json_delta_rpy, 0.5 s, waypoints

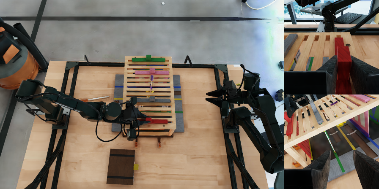R 72 -291 214, 18 91 -37, 90 -30 -31, 30. L -42 -8 203, 1 -95 -31, -100 -1 1, 14. Camera -297 12 1047, 41 1 -91, 2 -100 0

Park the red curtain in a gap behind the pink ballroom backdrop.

{"right": {"position": {"x": -0.2, "y": -0.1, "z": -0.2}, "grip": 0.38}, "left": {"position": {"x": 5.9, "y": -3.6, "z": 169.7}, "rotation": {"roll": -0.5, "pitch": -0.5, "yaw": -0.1}, "grip": 0.00}}
